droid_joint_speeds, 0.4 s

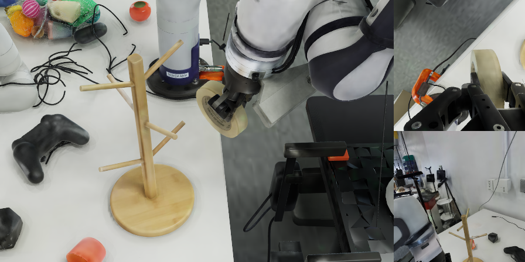R joints -45 -15 23 -170 -31 168 57, 333 -155 166, 12 -28 -95, 76 64 -10, 28. Camera 418 496 806, -2 -68 -73, -100 3 0

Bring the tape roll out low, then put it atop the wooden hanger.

[0.65, -0.68, -0.49, 0.06, 0.69, -0.77, -0.61, 1.00]
